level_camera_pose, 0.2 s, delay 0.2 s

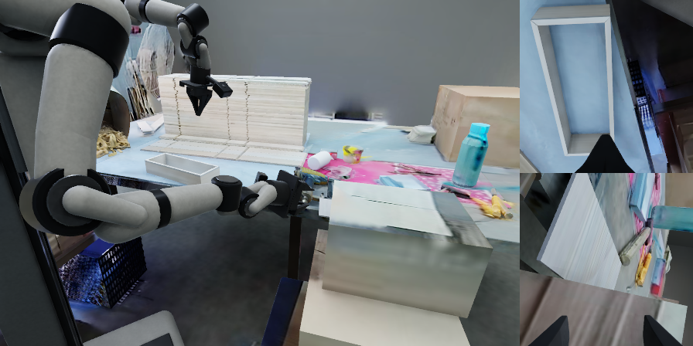R 122 349 675, 76 36 53, 29 -93 22, 38. L -187 179 902, -15 98 9, -56 -1 -83, 0. Camera 440, 0 39 92, 100 0 0
R530587419576536553529407522038 L453545476485598509444499417000

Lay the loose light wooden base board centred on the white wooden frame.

R530591420573541555532409525045
